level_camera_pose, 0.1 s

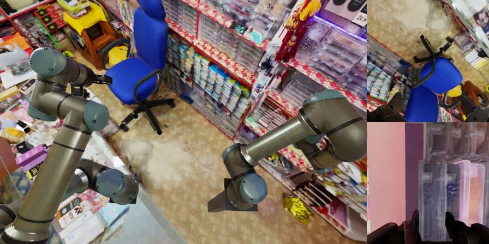R 849 857 571, 73 7 68, -4 100 -6, 42. L -352 641 524, 1 87 49, -100 -1 4, 88. Camera 1063, 1 89 46, 100 -1 0
R712714393573507568496600494042 L412660381501587549400499504088

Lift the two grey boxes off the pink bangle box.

R712714392573507568496600494002
